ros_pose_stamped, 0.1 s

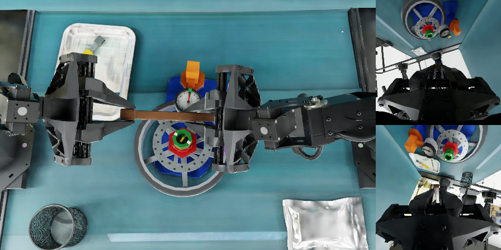R -1 0 264, 25 68 -68, -95 5 -30, 16. L -5 104 293, 17 -72 -67, 95 -5 30, 17. Camera -163 5 775, 28 1 -96, 0 -100 -1
right_pose: {position: {x: -0.0007, y: 0.0000, z: 0.2641}, orientation: {x: -0.671, y: 0.626, z: 0.154, w: 0.366}}
right_gripper: {position: 0.0158}
left_pose: {position: {x: -0.0050, y: 0.1043, z: 0.2927}, orientation: {x: 0.702, y: 0.587, z: -0.180, w: 0.361}}
left_gripper: {position: 0.0173}

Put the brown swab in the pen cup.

right_pose: {position: {x: -0.0016, y: 0.0004, z: 0.2640}, orientation: {x: -0.672, y: 0.626, z: 0.155, w: 0.366}}
right_gripper: {position: 0.0305}
left_pose: {position: {x: -0.0048, y: 0.1041, z: 0.2938}, orientation: {x: 0.702, y: 0.586, z: -0.181, w: 0.362}}
left_gripper: {position: 0.0000}
